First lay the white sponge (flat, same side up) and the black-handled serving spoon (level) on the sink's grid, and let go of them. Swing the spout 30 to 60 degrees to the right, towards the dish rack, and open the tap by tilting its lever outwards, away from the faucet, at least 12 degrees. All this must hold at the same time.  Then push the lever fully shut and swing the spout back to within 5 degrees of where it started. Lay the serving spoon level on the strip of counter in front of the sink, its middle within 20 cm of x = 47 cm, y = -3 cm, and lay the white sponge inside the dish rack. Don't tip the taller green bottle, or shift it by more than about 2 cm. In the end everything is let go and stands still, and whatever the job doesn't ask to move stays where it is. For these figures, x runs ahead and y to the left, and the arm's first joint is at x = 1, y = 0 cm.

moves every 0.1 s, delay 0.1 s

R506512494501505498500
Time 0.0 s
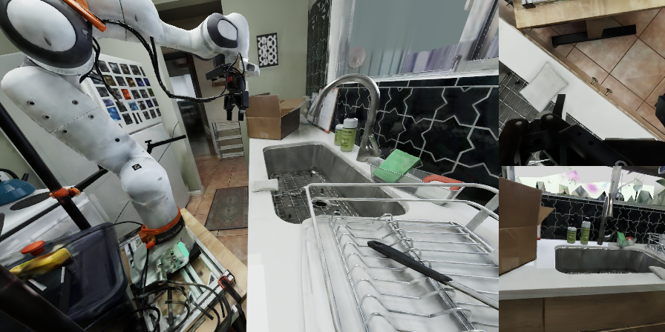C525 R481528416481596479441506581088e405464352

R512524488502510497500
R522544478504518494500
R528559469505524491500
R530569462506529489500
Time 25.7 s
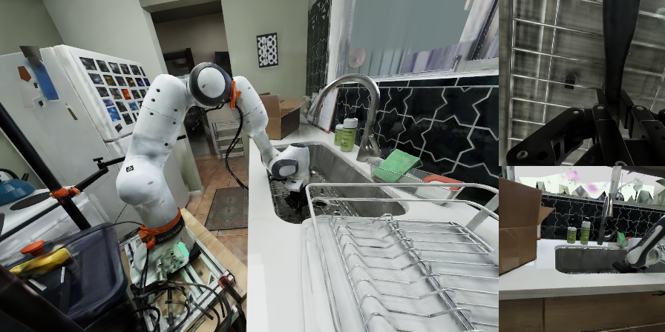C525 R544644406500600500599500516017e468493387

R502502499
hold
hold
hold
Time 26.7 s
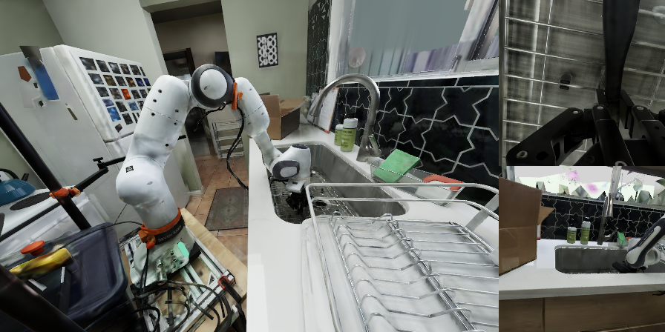C525 R545645405500600500599500515027e469494387

R499499499500500500523
R499499499500500500514
R499499499500500500505
R499499499
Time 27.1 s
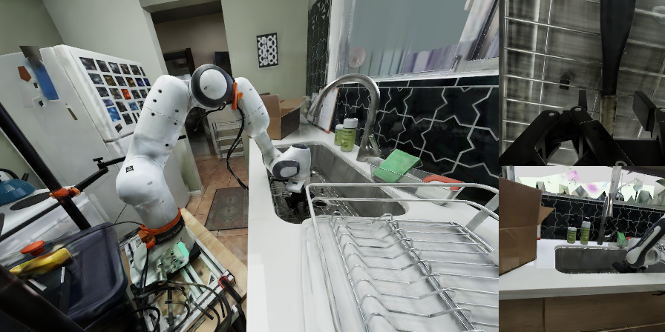C525 R545645405500600500599500515050e468494387

R499499499
R499499499
R499499499
R499499499
R499499499
R499499499
R499484499
R498468499
R498443499500492500500
R496422498500484500500
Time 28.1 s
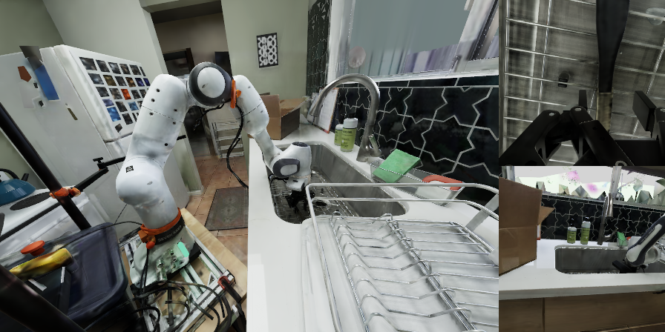C525 R546639406501600501599499517050e465490385

R495407499499476500500
R494401499497472500500
R495401503494472496500
R498404507491474492500
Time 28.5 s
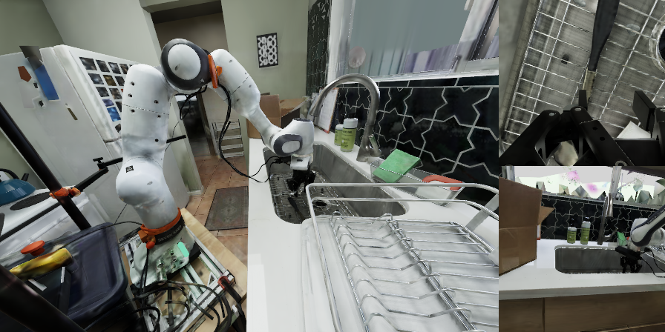C525 R547611408501600503591498541050e453479379

R501409512489476489500
R502412516488477488500
R506413518488478488500
R510412518488479487500
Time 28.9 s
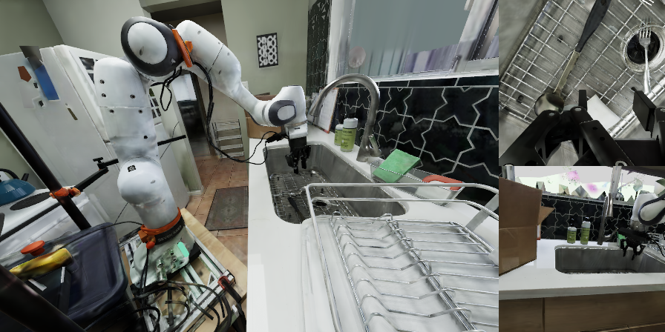C525 R547582414512599496578493562050e440470373

R514410519488479487500
R516410520488479487500
R516410521488479487500
R517410522488479486500
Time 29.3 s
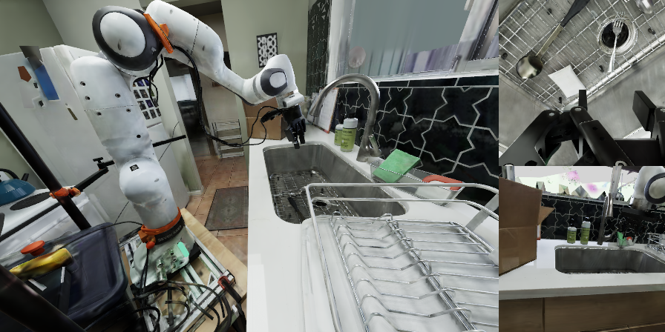C525 R550555421526596492561490579050e431467369

R518410523488479486500
R519410524488479486500
R527416529487478486500
R535422533487478485500
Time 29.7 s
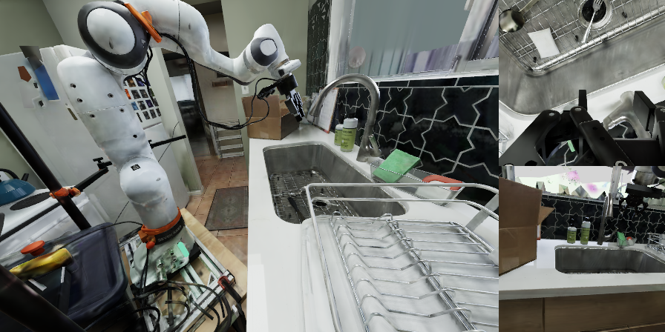C525 R553527428541591492540490591050e427466367

R544443536488480486500
R551463538488483488500
R550483534490487490500
R549495532492490492500
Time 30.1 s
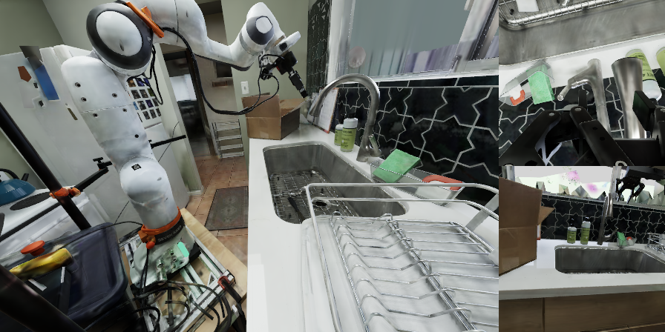C525 R561511436551586494520495598050e429467370

R541500526494493493500
R535500521495495493500
R528498516496497494500
R523497512497498494500
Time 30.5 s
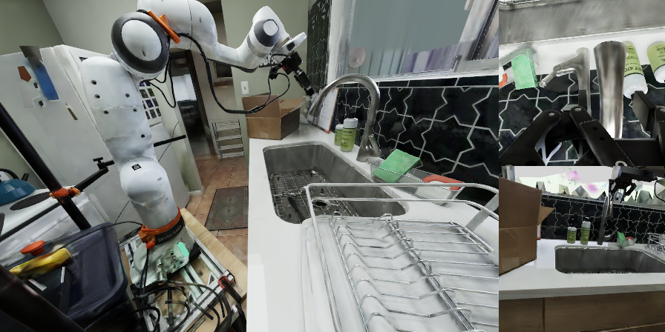C525 R567512441554584494514498599050e434469375

R520497510497499494500
R518498508498500495500
R516499508498500495500
R516500508498500495500
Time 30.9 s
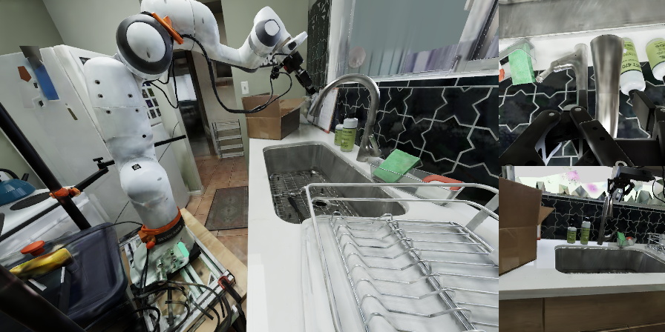C525 R569511442555584494513498599050e436470376

R515501507498500496500
R513502507499500496500
R509501506
R505500503
